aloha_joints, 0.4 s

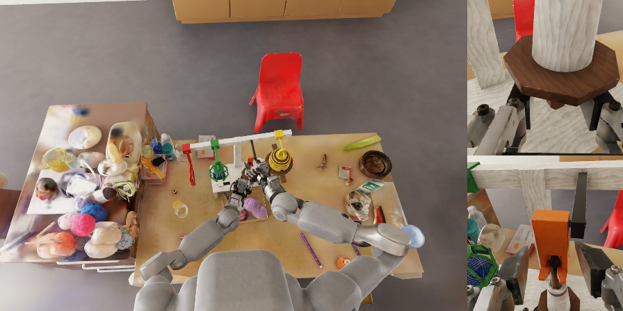R joints -13 35 -46 114 73 -9 38, 578 -78 329, 84 36 -41, 39 -92 0, 47. L joints 39 -76 32 -75 -32 0 -27, 596 -81 149, 88 -37 -30, -39 -92 0, 35. Camera 32 10 1451, 46 -1 -89, -4 -100 -1
[0.677, -1.322, 0.551, -1.316, -0.565, 0.000, -0.476, 0.40, -0.225, 0.619, -0.804, 1.992, 1.279, -0.155, 0.658, 0.53]

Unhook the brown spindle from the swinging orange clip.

[0.670, -1.326, 0.568, -1.301, -0.567, -0.018, -0.493, 0.41, -0.223, 0.629, -0.803, 1.977, 1.276, -0.155, 0.653, 0.55]
